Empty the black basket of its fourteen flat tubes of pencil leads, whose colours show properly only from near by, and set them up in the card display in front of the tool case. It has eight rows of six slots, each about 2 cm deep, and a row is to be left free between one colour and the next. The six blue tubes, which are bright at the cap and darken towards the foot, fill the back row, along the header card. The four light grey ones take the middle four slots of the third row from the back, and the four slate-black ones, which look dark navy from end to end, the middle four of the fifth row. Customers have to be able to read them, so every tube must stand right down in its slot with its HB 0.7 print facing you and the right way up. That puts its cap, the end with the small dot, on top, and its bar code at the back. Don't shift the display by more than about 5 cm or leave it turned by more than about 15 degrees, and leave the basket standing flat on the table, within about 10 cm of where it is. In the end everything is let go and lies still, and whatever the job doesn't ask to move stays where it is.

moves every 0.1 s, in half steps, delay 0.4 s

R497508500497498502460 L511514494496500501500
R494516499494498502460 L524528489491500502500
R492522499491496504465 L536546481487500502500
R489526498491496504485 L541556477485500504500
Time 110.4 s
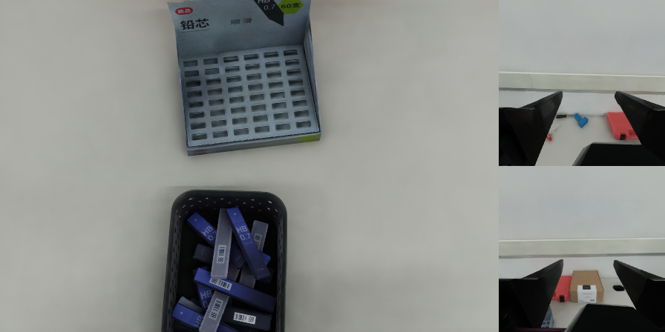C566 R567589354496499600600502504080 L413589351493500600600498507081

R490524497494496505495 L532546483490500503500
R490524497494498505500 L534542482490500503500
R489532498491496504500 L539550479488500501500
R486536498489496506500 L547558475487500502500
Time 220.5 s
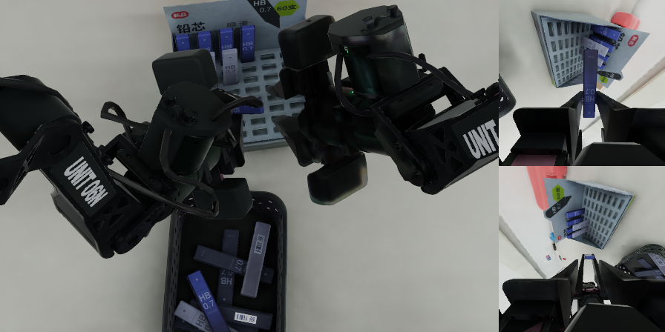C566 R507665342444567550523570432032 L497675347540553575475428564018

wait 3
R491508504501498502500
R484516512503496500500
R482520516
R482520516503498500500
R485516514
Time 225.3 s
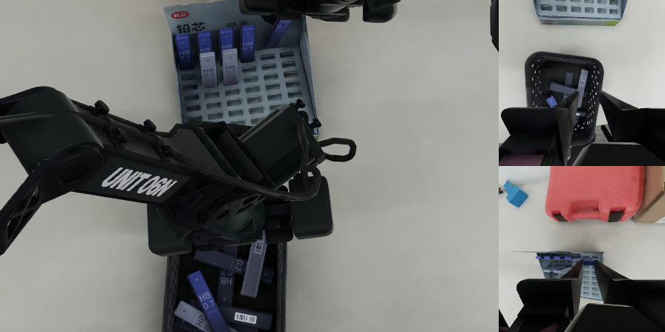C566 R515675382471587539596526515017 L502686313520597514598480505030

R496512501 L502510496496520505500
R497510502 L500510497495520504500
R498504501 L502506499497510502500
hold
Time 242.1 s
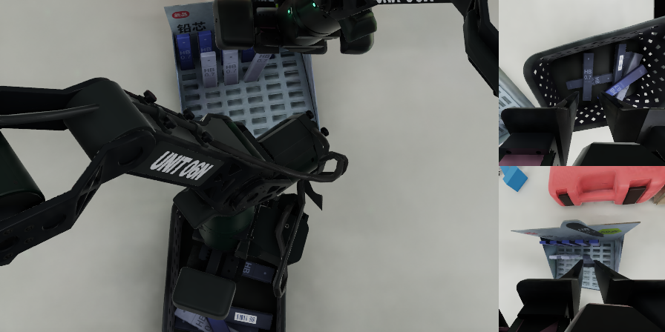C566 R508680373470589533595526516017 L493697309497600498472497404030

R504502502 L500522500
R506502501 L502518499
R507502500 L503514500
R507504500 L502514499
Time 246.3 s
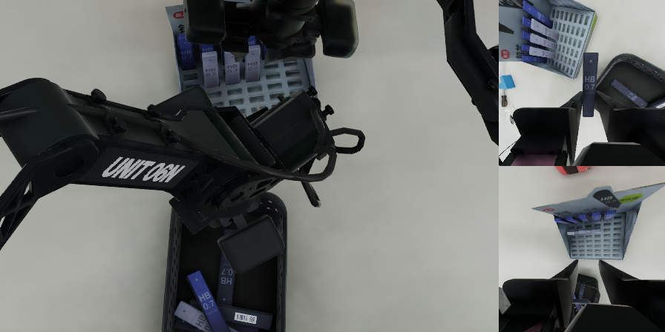C566 R502671360474597505597525506032 L490679327490590542548541423018

R497488482481502512500 L500494510513484490490
R496490485481502512500 L499498508513486490490
R497490482477502512500 L499496508516484488490
R498490484478502511500 L498498507514484489490
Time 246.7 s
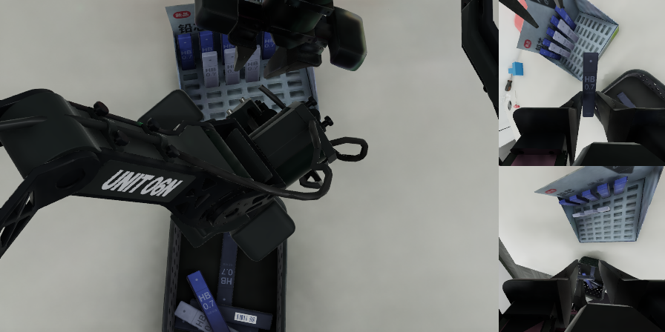C566 R502666353461591485592539495032 L490678330489584554565547441018

R499490488482502509500 L499496506513486490490
R498490491482502509500 L499498506513488490490
R498492487480500510500 L499496506513486490490
R498494491488500507500 L501496504508490491490
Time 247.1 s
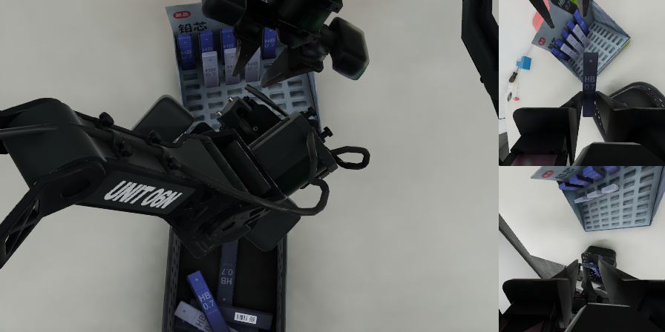C566 R501664349453584473588545486032 L489677332488578561575547454018

R497496492494500502500 L498496507508490491490
R497494492498500501500 L500496507510490490490
R498494491 L499496508511490492490
R501496494 L499498506506494495490
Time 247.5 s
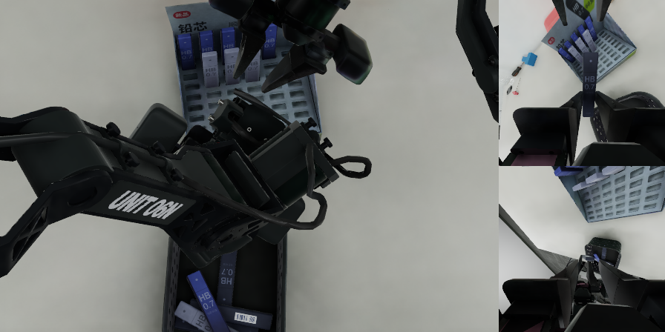C566 R501663347448578464586547479032 L489676333487574566581546464018

hold
hold
hold
hold
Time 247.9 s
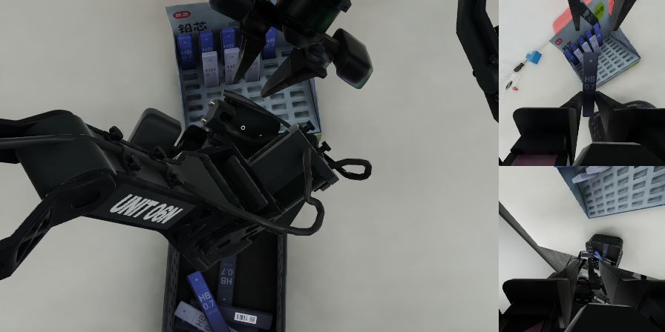C566 R501662345447576461585548478032 L489675334487570570586543473018

R490508497497502500500
R482516493
R480522490499502498500
R482522489
R486518491
R490514493
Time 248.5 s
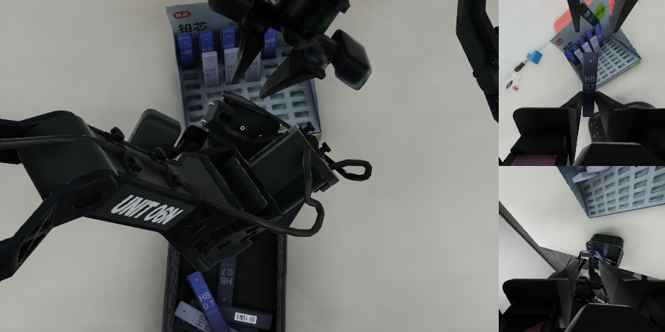C566 R500663345447576461585548477032 L489676334487570570586543474018

R494510495499502498467
R499506498499502498467
R498500501500500500480 L500498500500500500514
R499500498500500500483 L502498499500500500513
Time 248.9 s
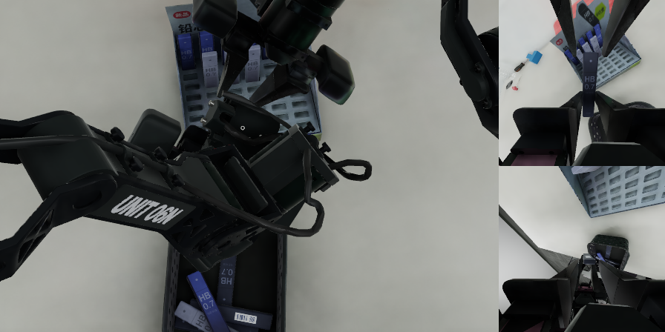C566 R496666343447576461585547477032 L489676334487570570586543474018

R500500500500500500483 L500500497500500500512
R500502500500500500483 L499498498
L502488489
L501480482
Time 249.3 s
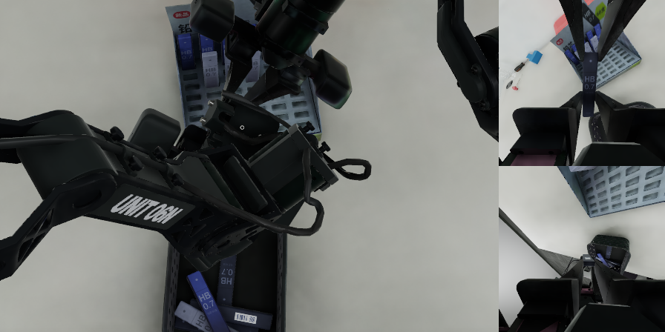C566 R496667343448576461585546476017 L489676335486570570586543474018

R500502513513500498490 L505484459494494492500
R502506526525500497490 L504490445486488485500
R501506532534500495490 L503506433481482482500
R502508533534500495490 L503514430479480478500
